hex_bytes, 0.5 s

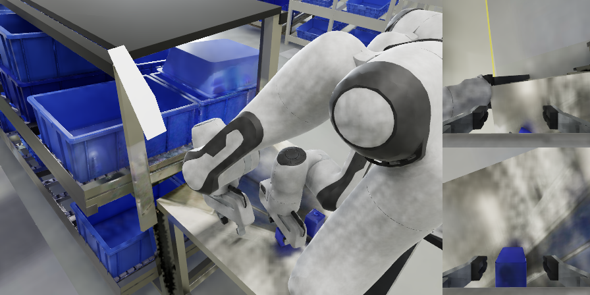R 171 786 614, 0 100 0, -39 0 92, 72. L 27 688 551, 23 90 -36, -49 43 76, 72. Camera 843, 0 61 79, 100 0 0

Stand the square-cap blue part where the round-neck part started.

7FB80280180080080012A800800800800800800134
